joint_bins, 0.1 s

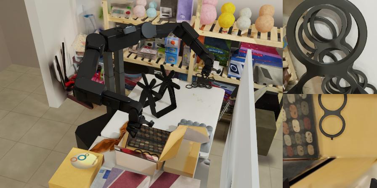R joints -67 41 80 -75 -76 -4 80, 625 -263 166, -1 0 -100, 51 -86 -1, 77. L joints 27 -78 -58 71 93 14 -64, 383 623 95, -13 3 -99, 41 -91 -8, 50. Torso joints 80. Base. Camera 1570 -962 1233, -65 51 -56, 62 79 0

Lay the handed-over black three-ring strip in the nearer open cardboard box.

128 128 128 128 128 128 128 199 128 128 128 128 128 128 128 101 128 128 128 128
